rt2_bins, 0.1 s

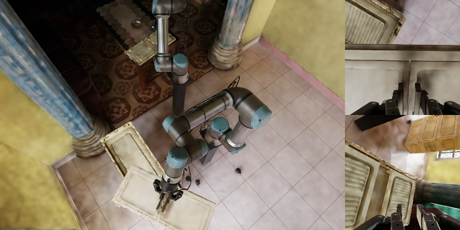R 17 -850 674, 66 49 -57, 44 37 82, 28. L 518 599 1076, 32 28 -91, -66 75 0, 37. Camera 540 727 2162, -19 -41 -89, -91 42 0

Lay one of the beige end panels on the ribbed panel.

0 110 123 117 128 130 120 173 128 128 128 128 128 128 255
